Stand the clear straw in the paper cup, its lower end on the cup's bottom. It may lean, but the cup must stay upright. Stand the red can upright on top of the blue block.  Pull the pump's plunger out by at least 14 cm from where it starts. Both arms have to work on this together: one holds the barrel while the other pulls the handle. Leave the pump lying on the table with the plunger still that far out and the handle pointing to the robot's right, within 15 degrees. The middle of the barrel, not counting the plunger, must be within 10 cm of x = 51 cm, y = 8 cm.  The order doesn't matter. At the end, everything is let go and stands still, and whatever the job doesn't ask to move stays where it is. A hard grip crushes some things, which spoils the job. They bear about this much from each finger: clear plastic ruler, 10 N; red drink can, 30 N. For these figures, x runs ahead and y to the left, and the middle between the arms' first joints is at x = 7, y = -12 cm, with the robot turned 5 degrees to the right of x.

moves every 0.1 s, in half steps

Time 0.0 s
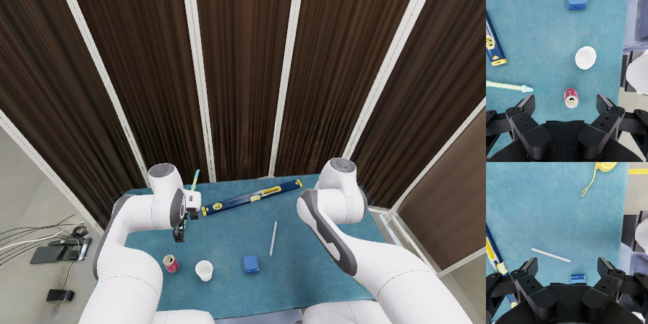C547 R570709364499600505509505401085e580629242 L447713354502600497510497401085e455627238

R517490490 L485526494499494506500
R535480480498498500500 L467552488499490512500
R569504460494494499465 L448588484498484520500
R586536450492492497465 L438602483497480524500
R569554464494494497469 L434610480497480526500
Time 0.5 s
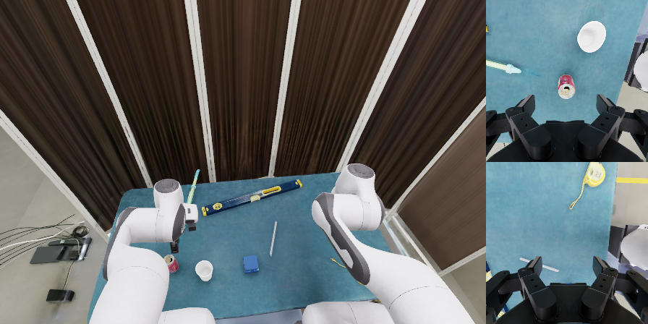C547 R584712355500600500513500401068e580631237 L435731350487599494525497403085e458625244

R536544482500496500477 L434608480497478524500
R510520497500498500486 L440602483497480524500
R506508499500500500495 L445596488497484522500
L464574494498490514500
L480554498499494508500
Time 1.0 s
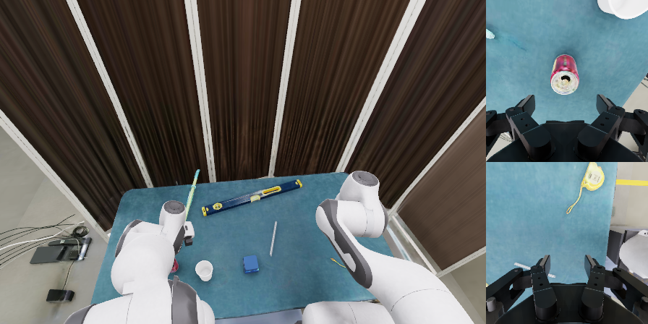C547 R587716354500600500514500401050e580632236 L422755345473595488539499408085e459620263

L492522501
L498504502
L500496502
hold
hold
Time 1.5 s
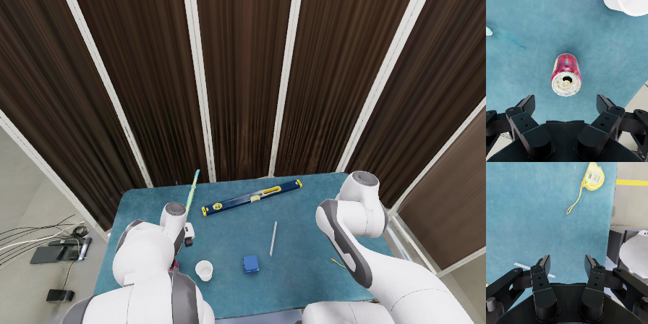C547 R587716354500600500514500401050e580632236 L422757345471595488540500408085e458620268

hold
L502532500
L504564502
L504580504
L501568506
L497528508
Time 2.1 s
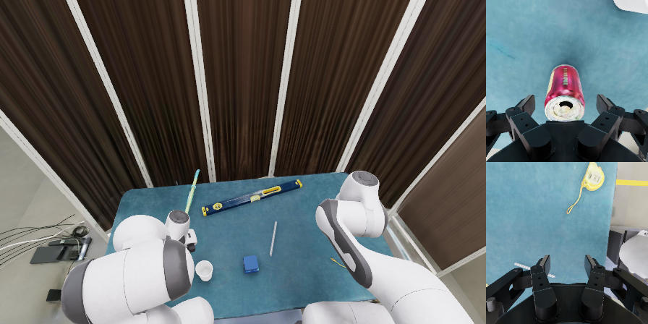C547 R587716354500600500514500401050e580632236 L422771345472595487540499408085e452620282

L500508504
L498496502
hold
hold
hold
hold
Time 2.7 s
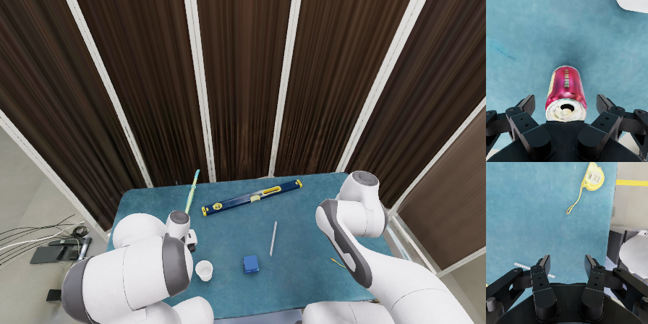C547 R587716354500600500514500401050e580632236 L422772345472595487540500408085e451621284

L500498500500500500464
L500498502500500500464
L500498500500500500468
L500500500500500500478
L500500500500500500487
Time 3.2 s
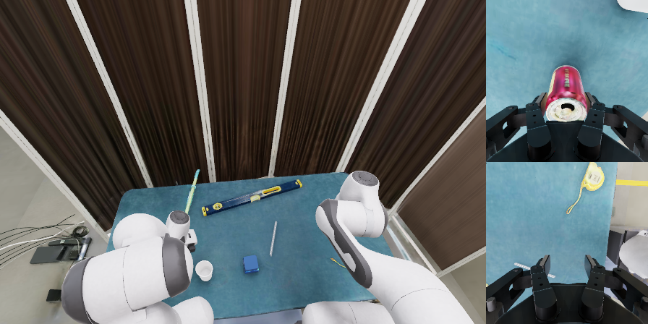C547 R587716354500600500514500401050e580632236 L422771346471595488540500408050e452620282

hold
L510470499
L520440500
L554408500
L583404500
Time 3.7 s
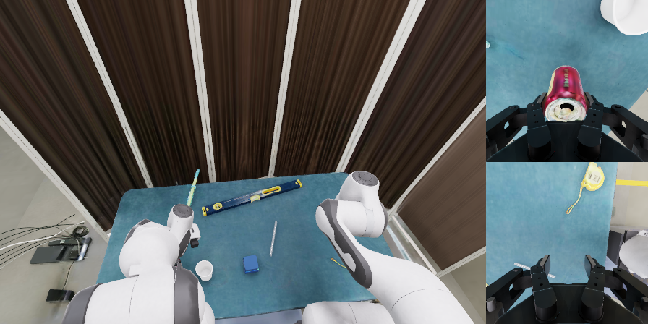C547 R587716354500600500514500401050e580632236 L429758346471595488540501408049e459620267

L600408502
L598410503
L602424504
L612436503
L622464504
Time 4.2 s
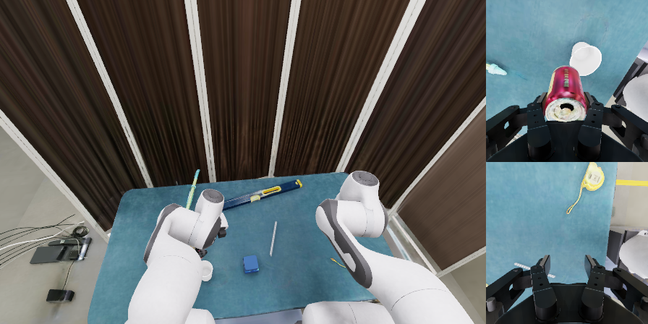C547 R587716354500600500514500401050e580632236 L458738347471595488539500408049e462624249

L626480507
L628506507
L628518507
L626534507
L624542510
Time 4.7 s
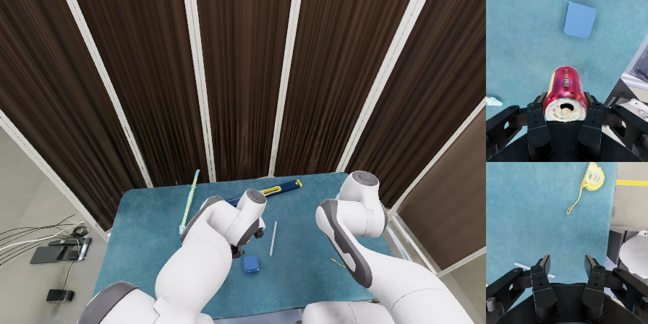C547 R587716354500600500514500401050e580632236 L492741347471595488539500408049e464621261

L611550511
L601554512
L565548510
L537542508
L507520507
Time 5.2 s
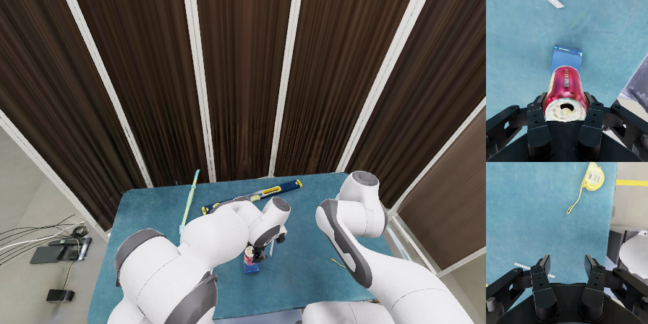C547 R587716354500600500514500401050e580632236 L510753348472595487540499408049e466621283

L504506504
L502498504
hold
hold
hold
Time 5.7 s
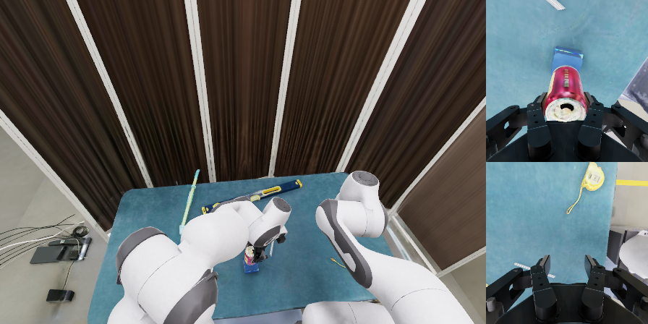C547 R587716354500600500514500401050e580632236 L511754349471595488540500408049e466622284

hold
hold
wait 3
L498520500
L498540502
L500542502
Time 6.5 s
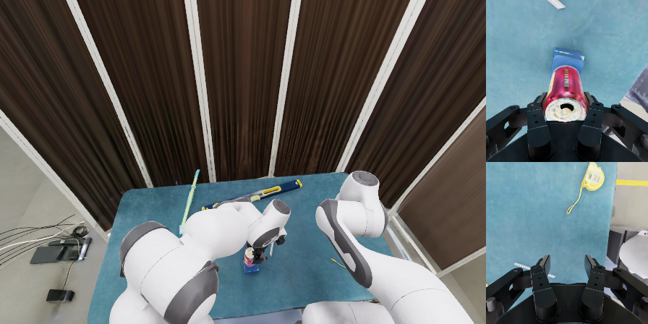C547 R587716354500600500514500401050e580632236 L511759349471595487540500408049e466622288

L500528502
L500508502
hold
L500502498500500498523
L500500500500500498523
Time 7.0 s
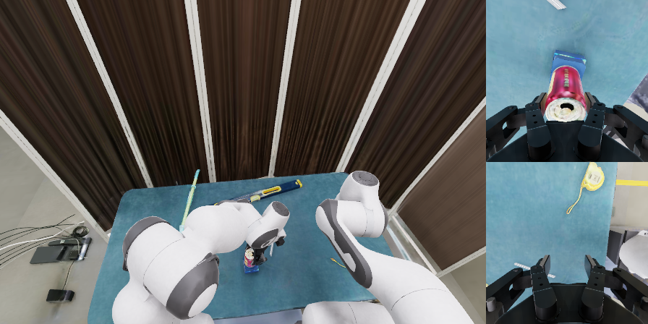C547 R587716354500600500514500401050e580632236 L511761349471595487540500408057e466623291

L500500500500500500520
L498500500500502500511
hold
hold
hold
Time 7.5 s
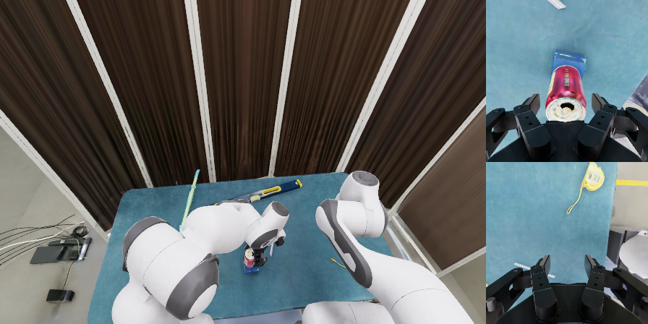C547 R587716354500600500514500401050e580632236 L510761349471595488539500408072e466623290

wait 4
L502470500500498500500
L504440500502496498500
L515440512507486495500
L528466517511474491500
L543520531514460485460
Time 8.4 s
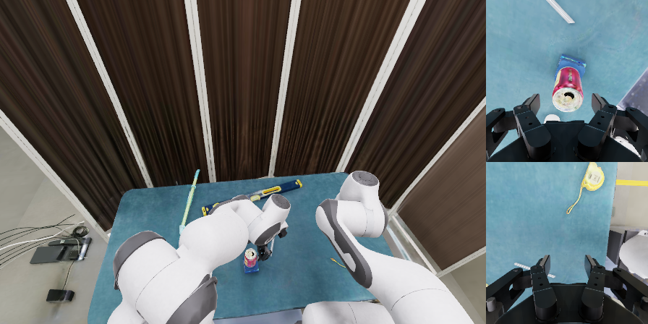C547 R587716354500600500514500401050e580632236 L515751353478597491553504415070e466622283

L551548542520452480460
L555562545522452480464
L551560544522450482474
L553554546524450483483
L555556549524450481493
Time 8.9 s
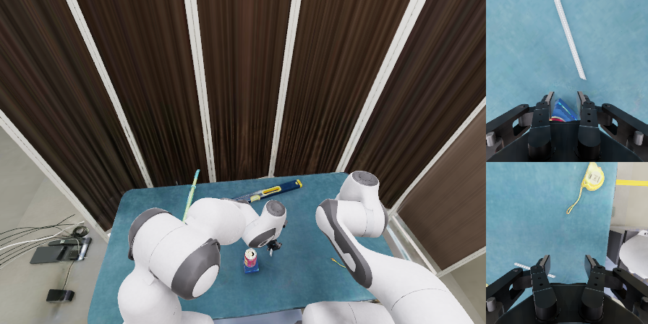C547 R587716354500600500514500401050e580632236 L529765364498600506587505451032e466626300

L551558542522454482500
L547558542520458484500
L533550532515470490500
L520544520509484495500
L505522509504492498500
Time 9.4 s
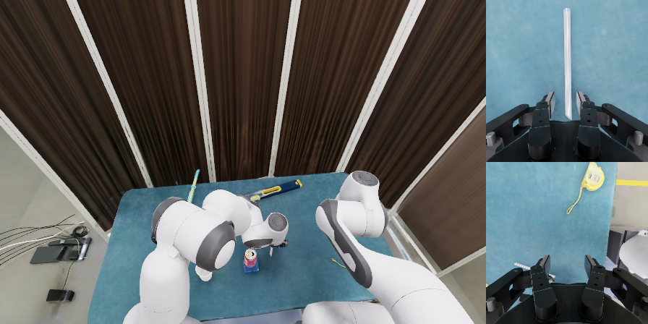C547 R587716354500600500514500401050e580632236 L537778371505598519597500478032e472634314

L503506506
hold
hold
hold
hold
L502506502
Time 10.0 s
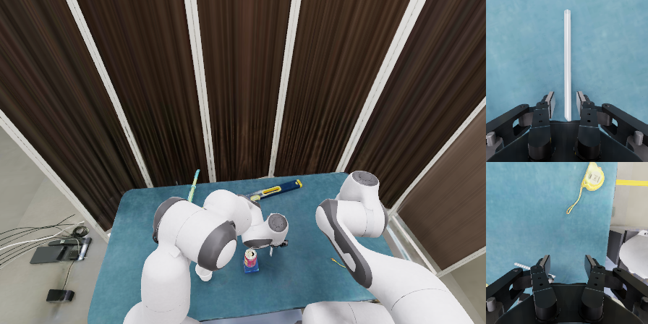C547 R587716354500600500514500401050e580632236 L537778372505598520598500478032e473635314

L505512505
L505514505
L504514502
L502514500
L502512500
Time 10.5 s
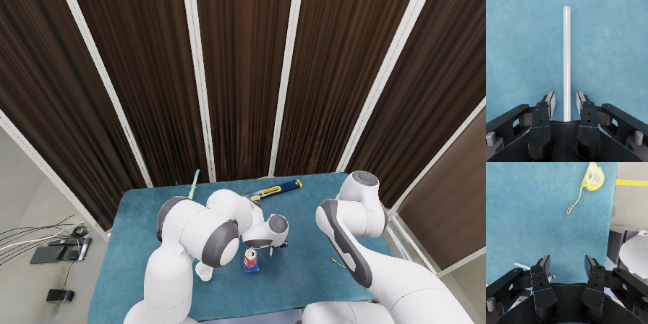C547 R587716354500600500514500401050e580632236 L537781372504598520598500478032e475636316

L502510500
L502508502
L502510500
L504510500
L502508502
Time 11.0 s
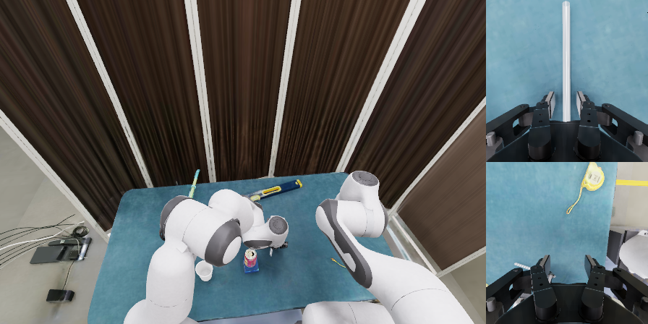C547 R587716354500600500514500401050e580632236 L538783372504598520598500478032e476638317

L502508502
L502510500
L502510500
L502508500
L500500500
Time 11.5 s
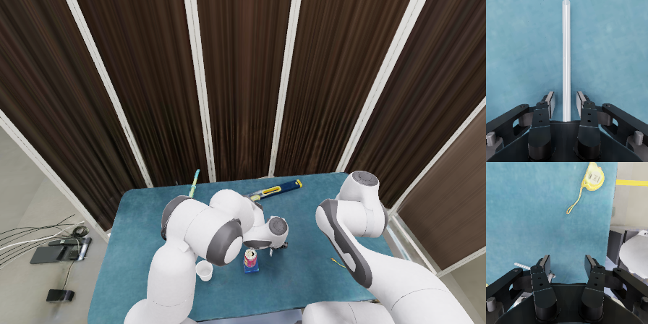C547 R587716354500600500514500401050e580632236 L538784372504598521598500478032e476638318

hold
hold
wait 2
L500498498500500500480
L500498498500500500480
L498498500500500500484
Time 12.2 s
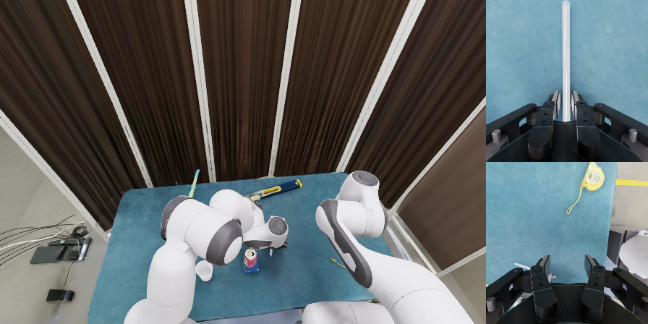C547 R587716354500600500514500401050e580632236 L538784372505598520598500478015e476638317

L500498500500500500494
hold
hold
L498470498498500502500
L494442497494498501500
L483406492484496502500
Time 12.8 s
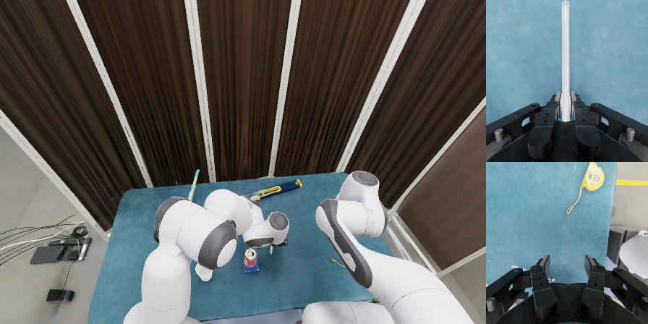C547 R587716354500600500514500401050e580632236 L537776372504598517598500480012e472634313

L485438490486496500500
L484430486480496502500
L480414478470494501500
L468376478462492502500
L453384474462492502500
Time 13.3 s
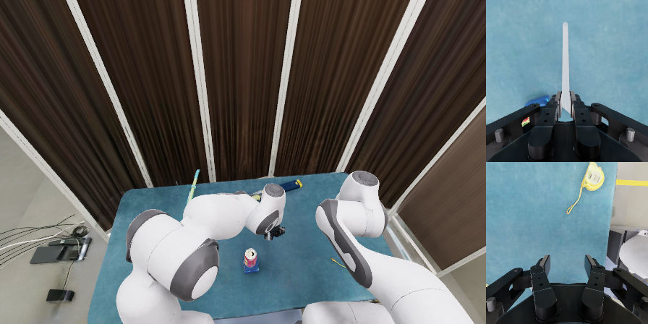C547 R587716354500600500514500401050e580632236 L530752368502600492599497487012e465625297

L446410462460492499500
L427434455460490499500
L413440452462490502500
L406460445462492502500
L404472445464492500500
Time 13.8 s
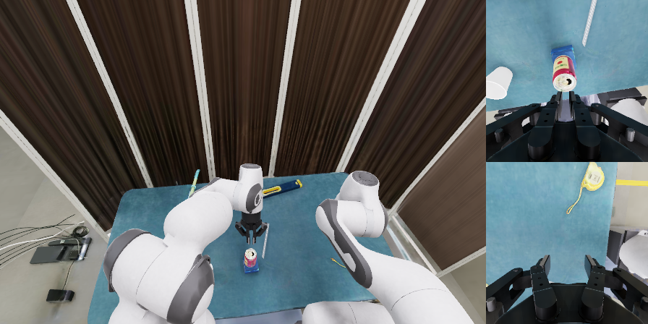C547 R587716354500600500514500401050e580632236 L508737354504590457600495497012e462621285

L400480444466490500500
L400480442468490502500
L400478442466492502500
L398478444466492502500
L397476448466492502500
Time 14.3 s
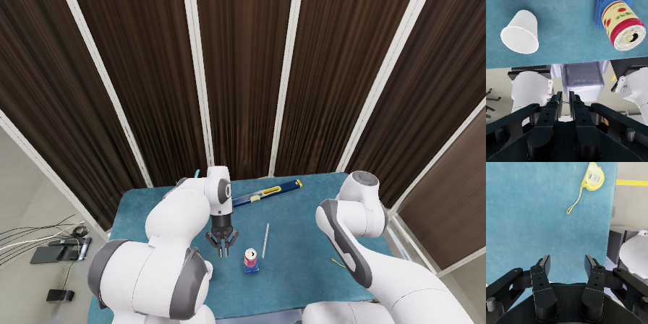C547 R587716354500600500514500401050e580632236 L481731338508571430600496508012e459621284

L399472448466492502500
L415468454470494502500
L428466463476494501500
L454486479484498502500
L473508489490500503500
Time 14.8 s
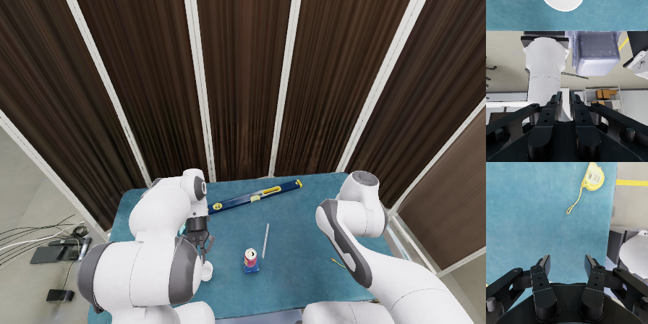C547 R587716354500600500514500401050e580632236 L463725328512554416599499514012e455621286

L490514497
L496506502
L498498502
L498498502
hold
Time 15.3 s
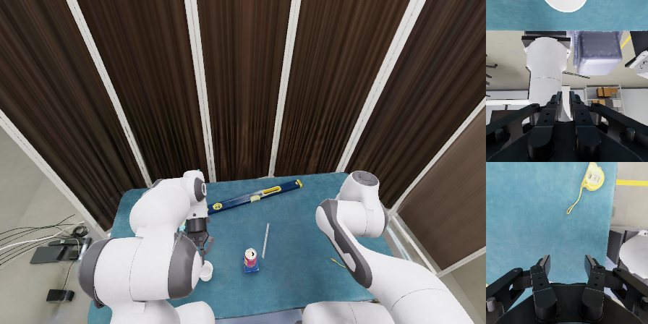C547 R587716354500600500514500401050e580632237 L463727328512553416599500514012e454621287

hold
R485516510498490502482 L473484503508502501500
R467534522496480504482 L451468506514502500500
R445560540493470507486 L410466512526502501538
R436568549493462509495 L386480513532506502538
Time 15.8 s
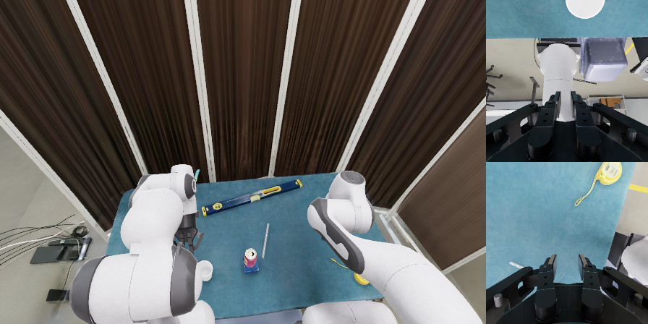C547 R579725359497600496532497405032e582627248 L449721330510564424599499512020e456620279

R433570553491460511500 L373494515536508500535
R433570553491458511500 L376492514534506500525
R431570552491458511500 L375490516534506502516
R431570552491460511500 L375492516536508502507
R433568553491460509500 L377492516536508502500
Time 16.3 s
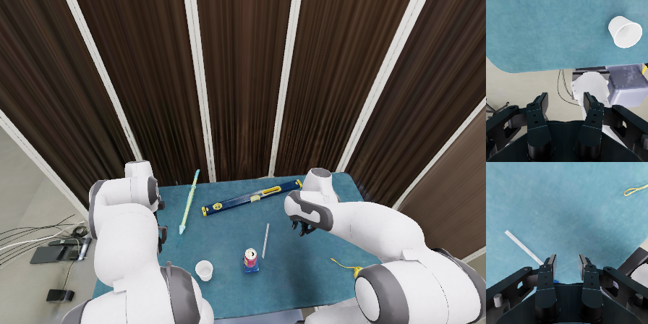C547 R561745372492598484567494426032e580620282 L415718335505586449600497505050e458620267

R433568553493460509500 L378492514534506502500
R433570553491460511500 L375490518534506502500
R432570550491458511500 L377490520534508500500
R433570555491458511500 L377488518536508502500
R431568552491460509500 L377490518534506502500
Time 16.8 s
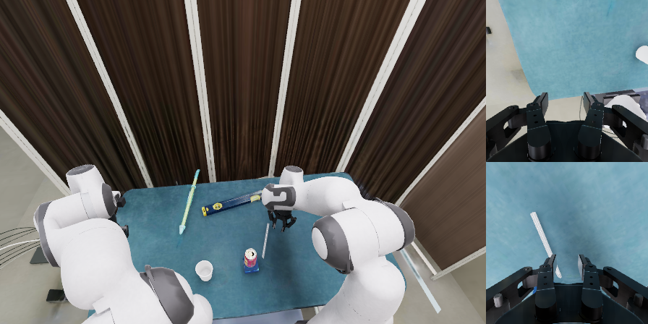C547 R543765386491596473591497459032e567627312 L382715340501598479600499498050e456620264

R438566547491464509500 L383494519532506502500
R445562544491466507500 L391498522530506499500
R465550528495478505500 L425510518522504499500
R482538518498490502500 L455522509514504500500
R497516506 L485518506506502501500
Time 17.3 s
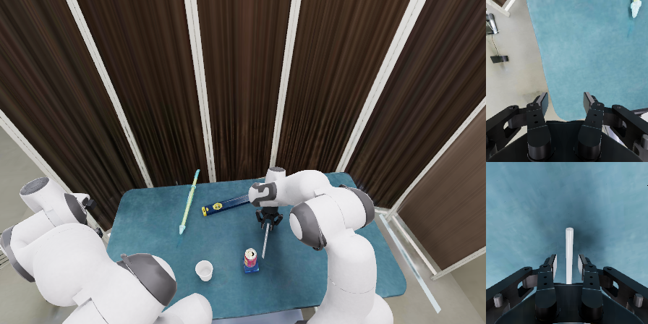C547 R533779393493594466598500479032e559639329 L362716343500600499600500494050e449620267

R500500504 L496506504
R500494502
R500496500
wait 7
R503504494
R503506490
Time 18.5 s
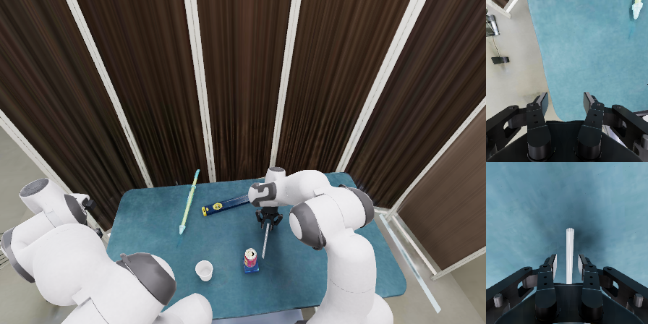C547 R533779393493594466598500480032e559639329 L362717343500600500600500494050e449620268

R503508490
R501508494
R501510494
R500510496
R500512500
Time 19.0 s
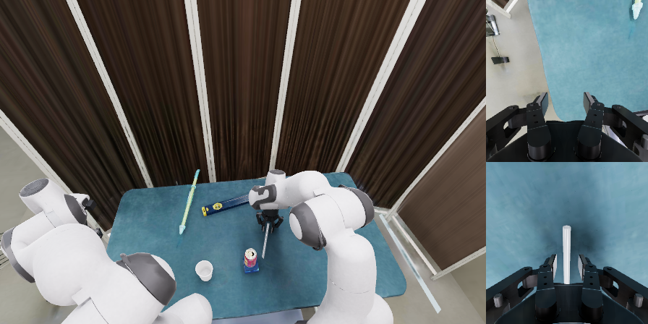C547 R534781391494594466598499480032e559639329 L362717343500600500600500494050e449620268

R498514502
R498512502
R498508502
R498506504
R498508502
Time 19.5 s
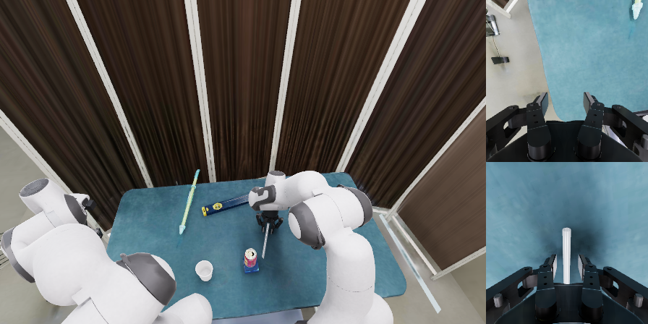C547 R534783391494594466598499480032e558640330 L362717343500600500600500494050e449620268

R498512502
R498510502
R498508504
R498510504
R500500500
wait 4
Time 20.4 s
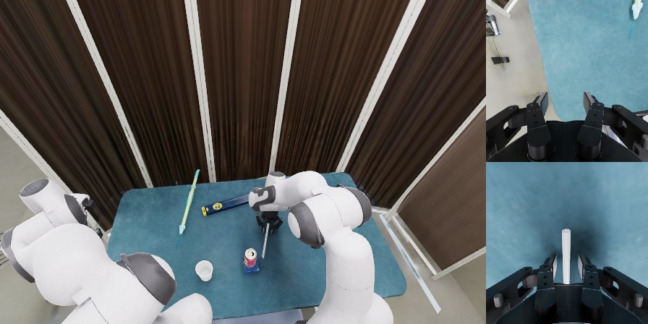C547 R534784391494594466598499480032e558640330 L362717343500600500600500494050e449620268

R500500500500500500479
R500498500500500500479
R500498500500500500483
R500498500500500500492
hold
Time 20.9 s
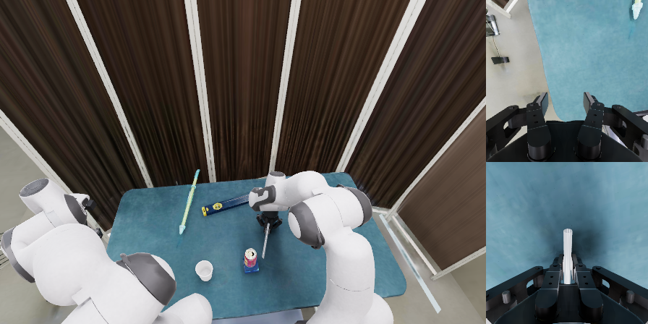C547 R534784391493594467598500480011e559640330 L362717343500600500600500494050e449620268

hold
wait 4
R499472512500504496500
R497444526503510492500
R490434549508520483500
R483450560513528475500
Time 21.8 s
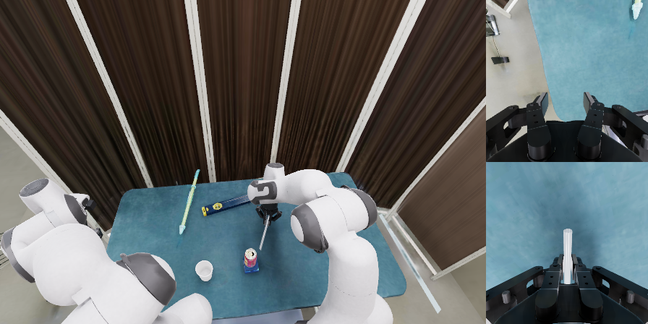C547 R532773398497596472594493468011e558636325 L362717343500600500600500494050e449620268

R459460527516534468500
R441450491516540464500
R429440453518538466500
R430440444518538468500
R435448436516538468500
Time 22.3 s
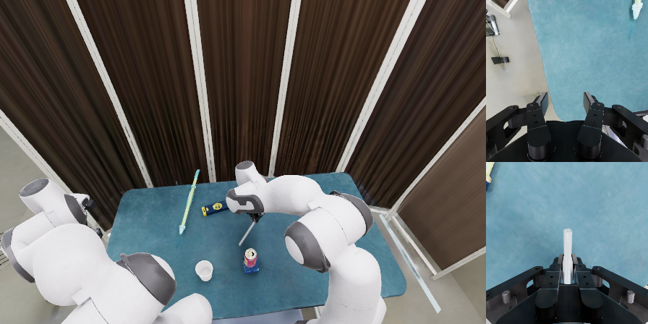C547 R515759391519597483571475434011e552632315 L362717343500600500600500494050e449620268

R431448438516536468500
R427444437518536468500
R429444439518538468500
R427444439516538468500
R425444439516536470500
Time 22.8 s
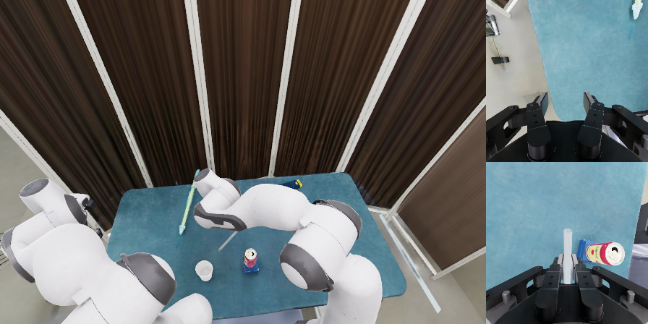C547 R496744373541590487535471411011e545632306 L362717343500600500600500494050e449620268

R425446439516536468500
R425446439516538468500
R425446439516538468500
R423444437516538470500
R430448427516538470500
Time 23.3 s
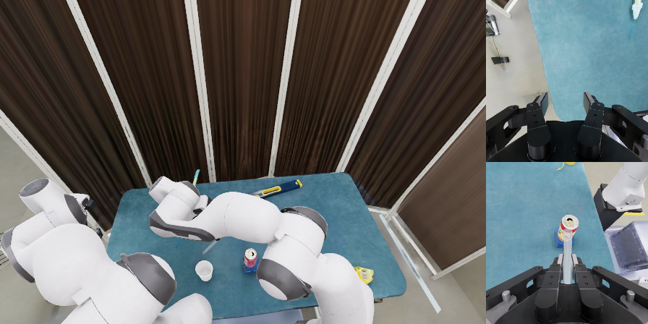C547 R476729354561577482493483402011e530640305 L362717343500600500600500494050e449620268

R434452424516540468500
R461472417514536469500
R484488416513532473500
R501512438510522483500
R503526460505514491500
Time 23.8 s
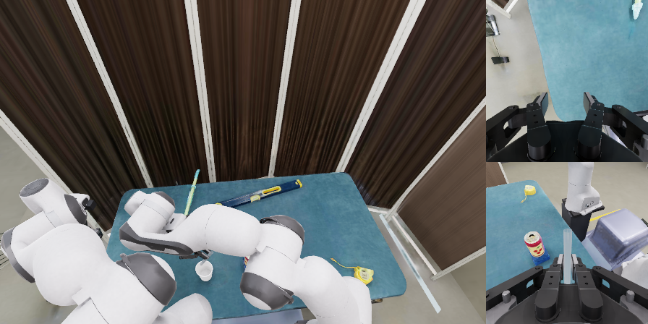C547 R470725335571565472465499407011e521647303 L362717343500600500600500494050e449620268

R504522486502508496500
R500510496
R496498502
hold
hold
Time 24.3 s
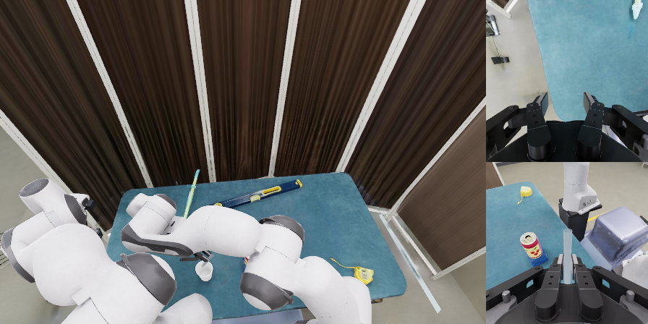C547 R470727334571564471462500407011e521647303 L362717343500600500600500494050e449620268

hold
hold
hold
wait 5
R498526502
R496552502
